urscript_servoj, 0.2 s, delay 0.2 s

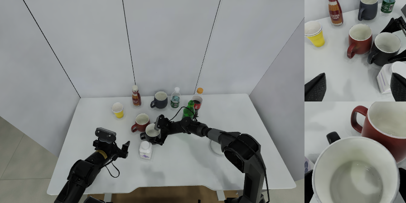R joints 36 116 -73 73 31 -99, 347 65 66, 19 74 -64, 97 -26 -1, 98. L joints -21 42 -39 1 37 1, 232 217 215, 74 -29 -61, -37 -93 -2, 79. Camera -63 68 844, 63 0 -78, -2 -100 -2
servoj([0.6341, 2.0263, -1.2785, 1.2680, 0.5448, -1.7264]) # right
rq_move(3) # right
servoj([-0.3747, 0.7414, -0.6774, 0.0131, 0.6436, 0.0162]) # left
rq_move(52) # left

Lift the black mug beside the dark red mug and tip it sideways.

servoj([0.6427, 2.0254, -1.2856, 1.2657, 0.5361, -1.7220]) # right
rq_move(58) # right
servoj([-0.3774, 0.7313, -0.6862, 0.0148, 0.6497, 0.0032]) # left
rq_move(49) # left
